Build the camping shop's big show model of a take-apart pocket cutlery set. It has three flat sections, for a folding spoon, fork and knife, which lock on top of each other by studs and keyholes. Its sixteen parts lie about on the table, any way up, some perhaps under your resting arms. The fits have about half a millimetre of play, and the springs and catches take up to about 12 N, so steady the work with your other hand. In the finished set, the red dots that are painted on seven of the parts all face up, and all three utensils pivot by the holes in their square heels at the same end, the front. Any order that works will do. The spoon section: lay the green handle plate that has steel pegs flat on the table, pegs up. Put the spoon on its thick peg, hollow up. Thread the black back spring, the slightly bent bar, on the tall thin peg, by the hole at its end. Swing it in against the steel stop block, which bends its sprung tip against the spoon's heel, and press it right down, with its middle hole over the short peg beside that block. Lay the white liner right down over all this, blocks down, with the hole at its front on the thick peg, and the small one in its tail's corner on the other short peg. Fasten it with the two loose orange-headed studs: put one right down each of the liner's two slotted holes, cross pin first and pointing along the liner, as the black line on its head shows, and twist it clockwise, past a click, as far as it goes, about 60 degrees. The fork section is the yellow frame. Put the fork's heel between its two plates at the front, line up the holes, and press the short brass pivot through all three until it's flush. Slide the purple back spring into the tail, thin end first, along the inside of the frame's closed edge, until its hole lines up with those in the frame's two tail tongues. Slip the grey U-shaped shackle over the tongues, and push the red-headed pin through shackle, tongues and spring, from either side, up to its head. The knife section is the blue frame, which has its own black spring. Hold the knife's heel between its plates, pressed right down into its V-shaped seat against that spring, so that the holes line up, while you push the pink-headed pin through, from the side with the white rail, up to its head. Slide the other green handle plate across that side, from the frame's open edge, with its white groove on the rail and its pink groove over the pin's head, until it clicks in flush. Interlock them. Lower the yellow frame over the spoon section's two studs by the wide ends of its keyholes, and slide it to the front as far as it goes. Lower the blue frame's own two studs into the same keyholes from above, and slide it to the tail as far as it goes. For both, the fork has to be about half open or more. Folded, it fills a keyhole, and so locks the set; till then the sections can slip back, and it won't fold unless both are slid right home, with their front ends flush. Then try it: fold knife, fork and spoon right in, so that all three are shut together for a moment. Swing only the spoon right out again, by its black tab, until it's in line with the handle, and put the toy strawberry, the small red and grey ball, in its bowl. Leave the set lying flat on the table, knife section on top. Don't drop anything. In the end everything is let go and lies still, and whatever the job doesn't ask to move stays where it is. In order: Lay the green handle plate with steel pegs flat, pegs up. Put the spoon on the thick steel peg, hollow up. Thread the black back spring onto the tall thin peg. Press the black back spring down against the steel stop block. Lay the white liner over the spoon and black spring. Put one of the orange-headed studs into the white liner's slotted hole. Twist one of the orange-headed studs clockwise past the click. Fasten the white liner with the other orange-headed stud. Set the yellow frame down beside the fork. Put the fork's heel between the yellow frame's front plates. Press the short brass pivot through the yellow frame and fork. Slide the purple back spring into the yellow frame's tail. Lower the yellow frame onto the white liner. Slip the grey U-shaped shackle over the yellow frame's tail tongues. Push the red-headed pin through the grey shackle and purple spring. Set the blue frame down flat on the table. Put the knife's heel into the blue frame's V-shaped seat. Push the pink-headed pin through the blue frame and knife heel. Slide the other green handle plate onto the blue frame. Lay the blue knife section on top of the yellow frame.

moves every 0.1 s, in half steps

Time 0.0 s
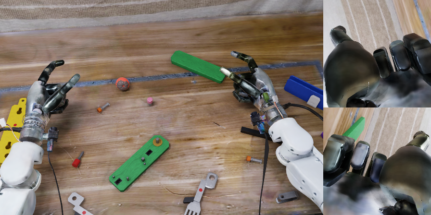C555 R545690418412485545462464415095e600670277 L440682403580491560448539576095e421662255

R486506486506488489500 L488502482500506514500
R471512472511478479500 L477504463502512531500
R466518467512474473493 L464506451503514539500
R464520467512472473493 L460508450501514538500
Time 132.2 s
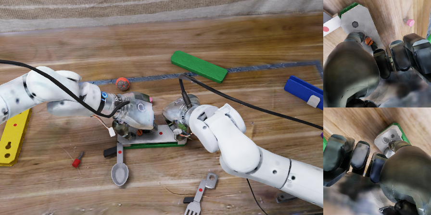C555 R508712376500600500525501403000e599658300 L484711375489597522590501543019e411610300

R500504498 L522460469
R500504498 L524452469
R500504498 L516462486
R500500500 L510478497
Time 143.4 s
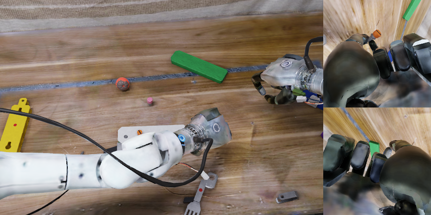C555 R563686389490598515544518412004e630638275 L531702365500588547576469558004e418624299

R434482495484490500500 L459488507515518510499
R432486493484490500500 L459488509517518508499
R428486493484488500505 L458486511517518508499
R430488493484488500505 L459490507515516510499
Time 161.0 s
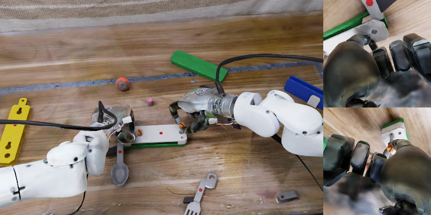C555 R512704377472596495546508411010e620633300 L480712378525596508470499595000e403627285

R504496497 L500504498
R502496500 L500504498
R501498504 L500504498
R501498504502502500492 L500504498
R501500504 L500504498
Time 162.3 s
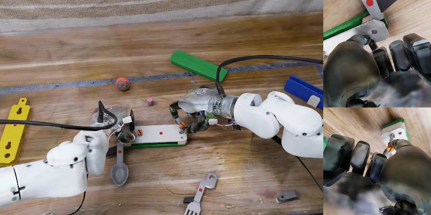C555 R512705377472596496545509411010e620633300 L480712378525596508470499595000e403627285

R502506500 L500504498
R500506500 L500504498
R500504498 L500504498
R503506496 L500504498
R503508496 L500504498
R503510496 L500504498
R504510497 L500504498
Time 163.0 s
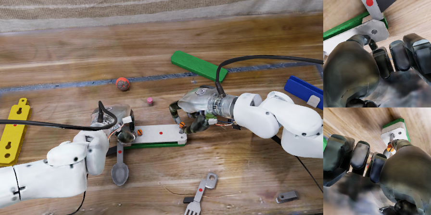C555 R512705377472596496545509411010e620633300 L480712378525596508470499595000e403627285

R504510497 L500504498
R504510497 L500504498
R504510497 L500504498
R504510497 L500504498
R504510497 L500504498
R504510497 L500504498
R504510497 L500504498
R504510497 L500504498
R504510497 L500504498
R504510497 L500504498
R504510497 L500504498
R504510497 L500504498
R504510497 L500504498
R504502497 L500504498
R504494497 L500504498
R504494499 L500504498
R504494503 L500504498
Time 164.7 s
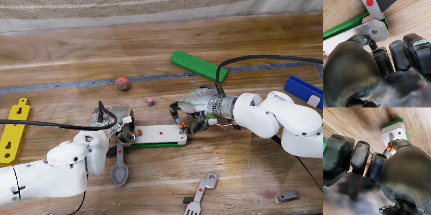C555 R512704377472596495545509411009e620633300 L480712378525596508470499595000e403627285

R504496503 L500504498
R504496503 L500504498
R504496503 L500504498
R503496504 L500504498
R503496504 L500504498
R502496502 L500504498
R502496502 L500504498
R502496502 L500504498
R502496502 L500504498
R502496502 L500504498
R502498502 L500504498
L500504498
L500504498
L500504498
L500504498
R500494502 L500504498
R500492502 L500504498
R500494502 L500504498
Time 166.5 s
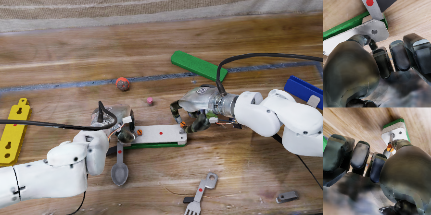C555 R513703377472596495545508411009e620632300 L480712378525596508470499595000e403627285

R498498500 L500504498
R498502498 L500504498
L500504498
L500504498
L500504498
L500504498
L500504498
L500504498
L500504498
L500504498
L500504498
L500504498
L500504498
L500504498
L500504498
L500504498
L500504498
R498502500 L500504498
R498504500 L500504498
R500504498500502500493 L500504498
R502504500 L500504498
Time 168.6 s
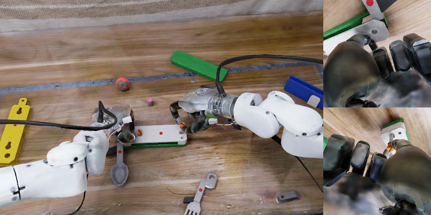C555 R512704377472596495544509411009e620633300 L480713378525596508470499595000e403627285

R500504498 L500504498
R500506500 L500504498
R502508498 L500504498
R502510498 L500504498
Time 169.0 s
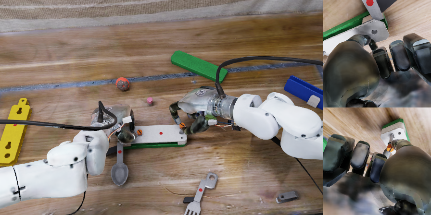C555 R512705377472596496544509411009e620633300 L480712378525596508470499595000e403627285

R504510499 L500504498
R504510499 L500504498
R504510499 L500504498
R504508499 L500504498
R504508499 L500504498
R504510499 L500504498
R504510499 L500504498
R504508499 L500504498
R504508499 L500504498
R504508499 L500504498
R504508499 L500504498
R504510499 L500504498
R504510499 L500504498
R504508499 L500504498
R504502499 L500504498
R504494499 L500504498
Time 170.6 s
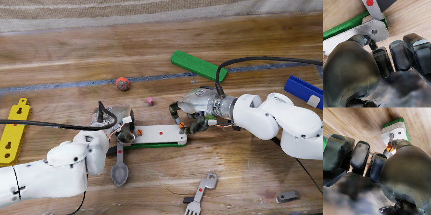C555 R512705377472596496544510411009e620633300 L480713378525596508470499595000e403627285

R504496499 L500504498
R504498501 L500504498
R504498503 L500504498
R504500503 L500504498
R504502503 L500504498
R504504503 L500504498
R504506503 L500504498
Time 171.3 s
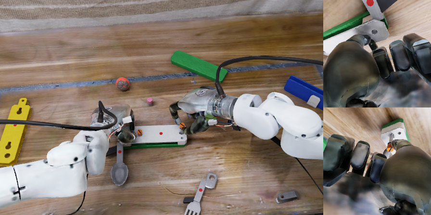C555 R512704376472596496544509411009e620633300 L480712378525596508470499595000e403627285

R502508500 L500504498
R502506498 L500504498
R506506497 L500504498
R508506499 L500504498
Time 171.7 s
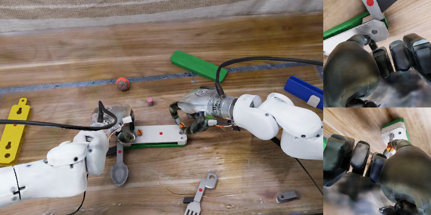C555 R512705377472596496544510411009e620633300 L480713378525596508470499595000e403627285

R508506501 L500504498
R506506503 L500504498
R504506503 L500504498
R502506500 L500504498
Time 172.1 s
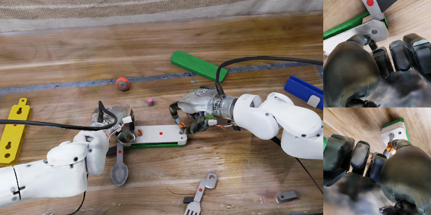C555 R512705377472596496545509411009e620633300 L480713378525596508470499595000e403627285

R502506498 L500504498
R504506499 L500504498
R504508499 L500504498
R504510499 L500504498
R506510499 L500504498
R506510499 L500504498
R506510499 L500504498
R506510499 L500504498
R506510499 L500504498
R506510499 L500504498
R506510499 L500504498
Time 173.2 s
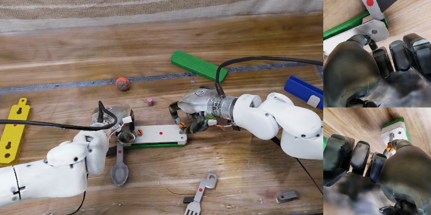C555 R512705377471596496545510411009e620633300 L480712378525596508470499595000e403627285

R506510499 L500504498
R506510499 L500504498
R506510499 L500504498
R506510499 L500504498
R506510499 L500504498
R506510499 L500504498
R506510499 L500504498
R506502499 L500504498
R506494499 L500504498
R506494499 L500504498
R504496501 L500504498
R504496501 L498504498
